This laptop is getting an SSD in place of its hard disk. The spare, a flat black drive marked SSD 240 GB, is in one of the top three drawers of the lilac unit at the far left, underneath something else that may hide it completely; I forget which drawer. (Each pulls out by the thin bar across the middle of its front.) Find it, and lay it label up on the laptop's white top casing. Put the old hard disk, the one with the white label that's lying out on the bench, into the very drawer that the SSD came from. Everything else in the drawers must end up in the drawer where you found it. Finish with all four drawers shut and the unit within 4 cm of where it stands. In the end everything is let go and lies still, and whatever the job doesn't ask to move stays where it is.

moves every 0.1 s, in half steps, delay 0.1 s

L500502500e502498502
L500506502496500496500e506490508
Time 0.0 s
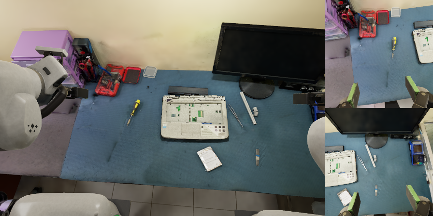C562 R596647330505587549600498494088e570607180 L416652345505589545600499491087e419603197

L500514504491498491500e513480519
L501518508489496487500e520468531
L501520512487496483500e525462541
L503524512485496479500e525456550
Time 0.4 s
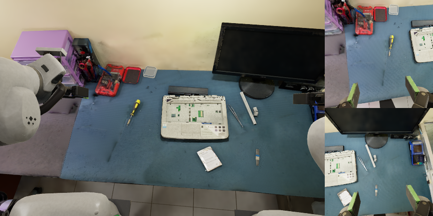C562 R596647330505587549600498494088e570607180 L417655346510591540599491494087e421600201

L501528518482496475500e528450564
L502528524484494471500e527448574
L504528532486492465500e523448583
L502528538487490461500e518450591
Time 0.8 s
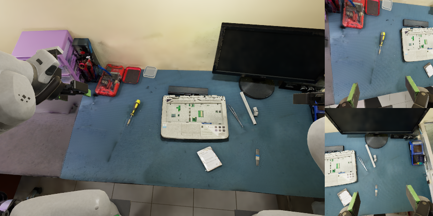C562 R596647330505587549600498494088e570607180 L417661349527592530596471501087e425590213

L499526546489488459500e510454602
L493524555493486456500e503458608
L486520563499486456500e493466611
L476520570503482454500e481472615
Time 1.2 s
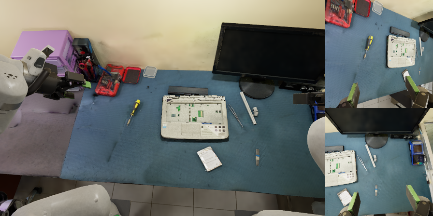C562 R596647330505587549600498494088e570607180 L416668360554579529579440514087e425581236

L467518578507478453500e469480616
L453518583511476455500e457490615
L437520586515472457500e447500610
L421520585517470459500e438508604
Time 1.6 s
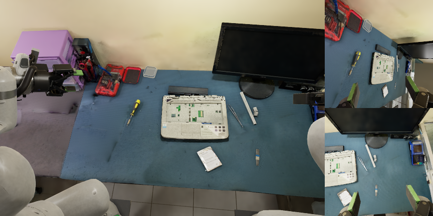C562 R596647330505587549600498494088e570607180 L406672377570555545551417522087e418579259

L407522580522468463500e432516595
L395524575522464467500e427524585
L386528565522462471500e426530573
L379530556522462475500e424536561
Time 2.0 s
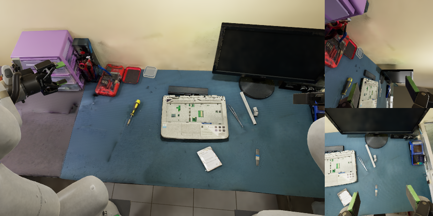C562 R596647330505587549600498494088e570607180 L387677390567532567526405519087e405582275

L377532544523462479500e423540551
L380536534521464483500e429540543
L387536523519466485500e436540534
L395532515515468489500e444538526
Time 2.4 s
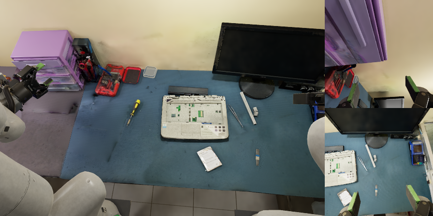C562 R596647330505587549600498494088e570607180 L362684398549511586507401509087e391589285

L408530506514472493500e453532517
L428524503510478495500e463526510
L448520501508484495500e472522508
L470512500504490498500e484514505
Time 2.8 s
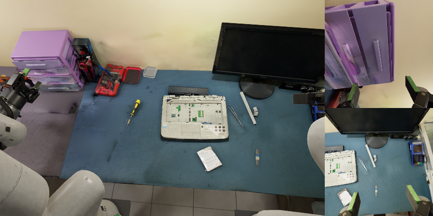C562 R596647330505587549600498494088e570607180 L344690399532502595501400502087e382596288

L490502501e494504502
hold
hold
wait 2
L501498512500500500479
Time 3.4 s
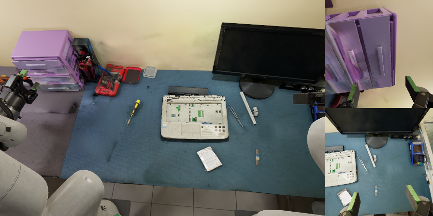C562 R596647330505587549600498494088e570607180 L342691399529500596500400500087e380597289

L501496522500500500479
L502496538500500500460
L503498546500500500460
L503500546500500500465
